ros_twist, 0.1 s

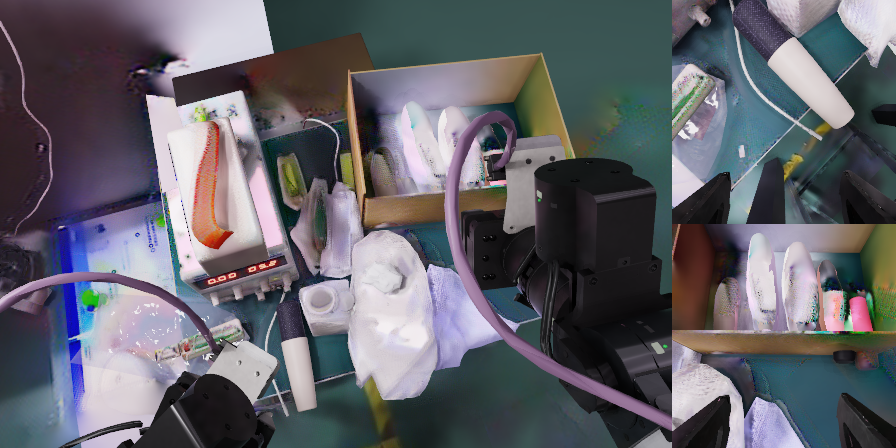R 346 -143 194, 68 11 -73, 18 -98 1, 55. L 141 119 107, 36 -19 -91, -43 -90 1, 56. Camera 149 -4 660, 36 6 -93, 7 -100 -3

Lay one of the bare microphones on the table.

right_twist: {linear: {x: 0.008, y: -0.069, z: -0.047}, angular: {x: 0.01, y: -0.02, z: -0.05}}
right_gripper: {position: 0.054}
left_twist: {linear: {x: -0.008, y: -0.028, z: 0.002}, angular: {x: 0.02, y: 0.03, z: 0.17}}
left_gripper: {position: 0.057}
